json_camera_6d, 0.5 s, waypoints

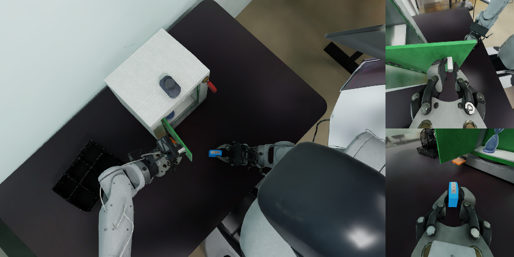R 95 93 1300, -98 -4 20, 7 -98 19, 21. L -40 77 1130, 72 -37 58, 55 82 -16, 12. Camera 1334, 0 -19 -98
{"right": {"position": [0.095, 0.093, 1.300], "rotation": [-0.186, -0.197, -0.963, 0.073, -0.980, 0.186], "gripper": 0.021}, "left": {"position": [-0.040, 0.077, 1.130], "rotation": [0.415, -0.438, -0.797, 0.551, 0.818, -0.163], "gripper": 0.012}}

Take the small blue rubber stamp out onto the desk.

{"right": {"position": [0.094, 0.095, 1.308], "rotation": [-0.184, -0.199, -0.963, 0.074, -0.979, 0.189], "gripper": 0.014}, "left": {"position": [-0.040, 0.077, 1.130], "rotation": [0.415, -0.439, -0.797, 0.552, 0.818, -0.163], "gripper": 0.000}}
